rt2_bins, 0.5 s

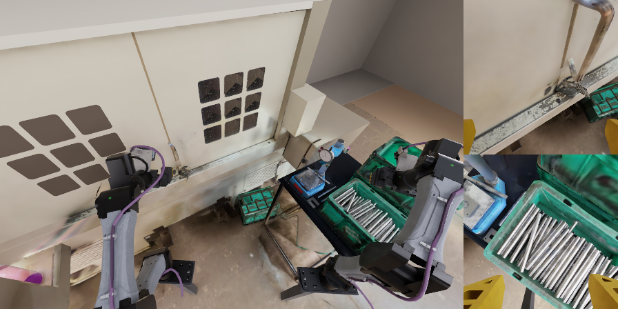R 247 -466 320, 45 -19 -88, -35 -94 2, 60. L 272 356 310, 82 1 -57, 0 -100 -1, 93. Camera -123 56 858, 66 3 -75, 5 -100 1

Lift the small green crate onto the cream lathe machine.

0 107 29 137 118 112 62 91 128 128 128 128 128 128 0
